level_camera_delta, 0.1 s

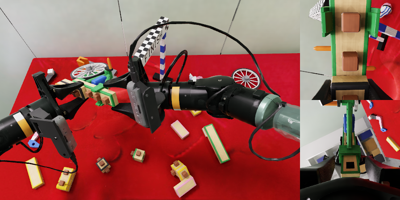R -95 393 254, -94 27 19, 16 88 -45, 55. L -186 423 286, 64 26 72, 12 89 -44, 31. Camera 693, -3 85 52, 100 4 0

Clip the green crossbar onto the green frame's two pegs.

R494501502500500500501 L500500500500500500469
